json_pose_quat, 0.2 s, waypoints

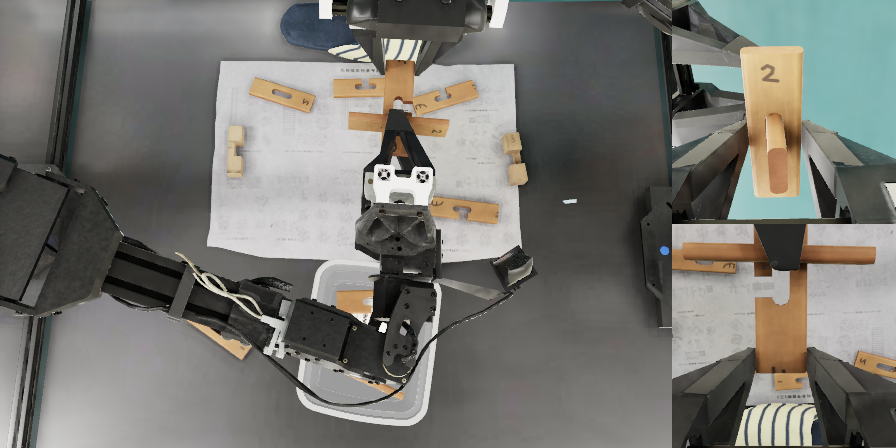R 129 -28 283, -36 1 -93, 4 100 -1, 27. L 65 -26 270, 100 -4 -3, -3 0 -100, 27. Camera -141 14 790, 22 3 -98, 3 -100 -2
{"right": {"position": [0.129, -0.028, 0.283], "rotation": [0.185, -0.022, -0.982, -0.001], "gripper": 0.027}, "left": {"position": [0.065, -0.026, 0.270], "rotation": [0.484, -0.496, 0.517, -0.503], "gripper": 0.027}}

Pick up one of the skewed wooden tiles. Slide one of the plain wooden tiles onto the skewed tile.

{"right": {"position": [0.117, -0.024, 0.283], "rotation": [0.189, -0.010, -0.982, 0.001], "gripper": 0.000}, "left": {"position": [0.076, -0.025, 0.272], "rotation": [0.489, -0.503, 0.510, -0.497], "gripper": 0.000}}
